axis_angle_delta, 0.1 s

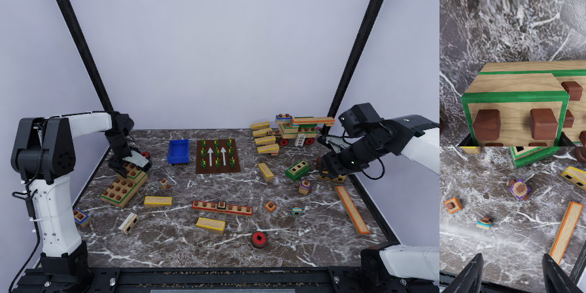R 242 -328 200, 39 11 -91, 27 -96 0, 51. L 380 377 61, -1 0 -100, -93 36 1, 63. Camera -179 3 660, 76 1 -65, 0 -100 -1

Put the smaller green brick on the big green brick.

right position: -0.1 0.0 0.3; rotation: 0.89 0.05 -0.45 0.3; gripper: 5.2
left position: 0.1 0.0 0.3; rotation: -0.05 -1.00 0.01 0.7; gripper: 2.1
